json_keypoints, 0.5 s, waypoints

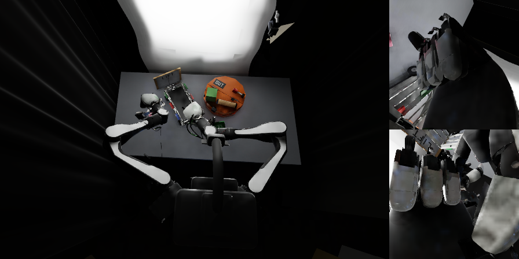R 379 66 151, 4 20 -98, -83 -53 -14, 26, tips 31 100 74, 33 48 80, 25 75 10, 40 75 -2, 55 74 -17. L 444 341 73, 12 -15 -98, 87 50 3, 52, tips 33 -113 72, 34 -35 75, 16 -73 11, 30 -72 -4, 44 -72 -18. Camera -34 59 1192, 31 0 -95, 5 -100 2
{"right": {"points": [373.9, 42.3, 268.5, 398.0, 78.1, 154.2, 359.6, 53.7, 147.7], "thumb": [31.3, 100.2, 74.2], "index": [32.9, 48.2, 79.8], "middle": [24.8, 74.9, 9.9], "ring": [40.1, 74.7, -1.7], "little": [55.0, 74.2, -17.5]}, "left": {"points": [429.7, 359.0, 190.9, 475.4, 358.6, 74.2, 412.8, 322.6, 72.1], "thumb": [32.6, -113.3, 71.7], "index": [34.2, -35.5, 74.7], "middle": [16.3, -72.8, 11.0], "ring": [30.5, -72.4, -3.5], "little": [44.0, -71.9, -17.7]}}

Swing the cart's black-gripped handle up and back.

{"right": {"points": [355.4, 28.8, 234.5, 370.8, 58.4, 118.4, 347.9, 44.0, 114.9], "thumb": [31.3, 100.3, 74.2]}, "left": {"points": [429.8, 359.0, 190.9, 478.0, 360.1, 74.3, 410.4, 321.3, 72.1], "thumb": [32.7, -112.8, 71.7], "index": [34.2, -35.6, 74.7]}}
